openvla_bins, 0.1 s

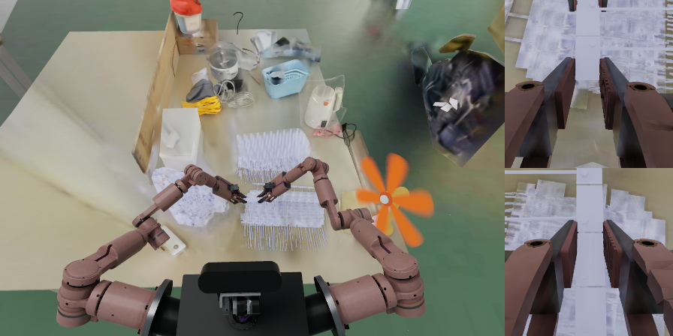R 40 148 1341, -58 50 64, -8 -82 57, 18. L -42 149 1330, 61 41 67, 8 82 -57, 18. Camera 1267, 0 -57 -82

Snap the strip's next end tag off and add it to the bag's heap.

128 126 125 128 128 128 26 126 126 124 128 127 128 30
